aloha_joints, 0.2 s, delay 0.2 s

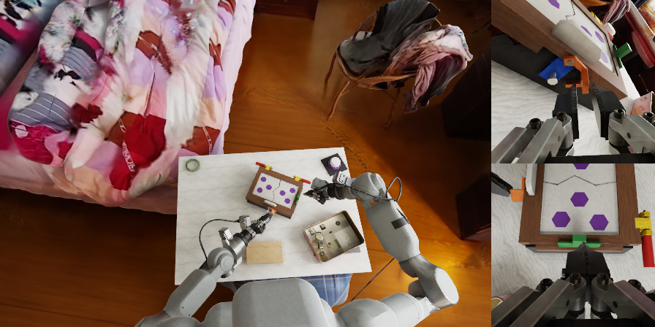R joints -37 34 4 95 14 -38 -64, 495 -217 159, 25 52 -81, 90 -44 0, 0. L joints 62 -61 13 -102 -71 9 -5, 438 -69 88, 62 -70 -34, -29 -61 73, 13. Camera 49 49 1391, 44 -2 -90, -6 -100 -1
[1.085, -1.059, 0.229, -1.781, -1.235, 0.155, -0.081, 0.13, -0.646, 0.592, 0.072, 1.656, 0.242, -0.659, -1.116, 0.00]

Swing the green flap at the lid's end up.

[1.113, -1.026, 0.219, -1.820, -1.243, 0.153, -0.077, 0.14, -0.646, 0.592, 0.072, 1.656, 0.242, -0.659, -1.116, 0.00]
